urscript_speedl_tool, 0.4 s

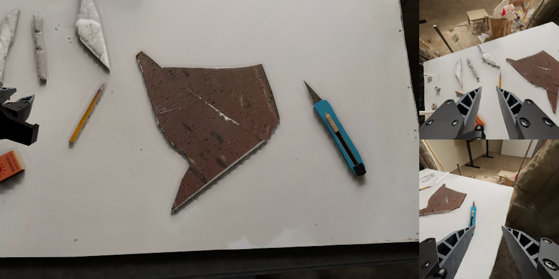R 334 702 109, -32 68 66, 91 2 42, 47. L -260 699 186, 20 83 52, 94 -1 -35, 27. Camera 854, 1 98 18, 100 -1 0

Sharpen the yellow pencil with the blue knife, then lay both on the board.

speedl(in_tool([-0.018, -0.028, 0.050, 0.00, -0.09, -0.02]), a=5) # right
rq_move(104) # right
speedl(in_tool([-0.029, 0.021, 0.039, -0.02, 0.01, 0.04]), a=5) # left
rq_move(171) # left
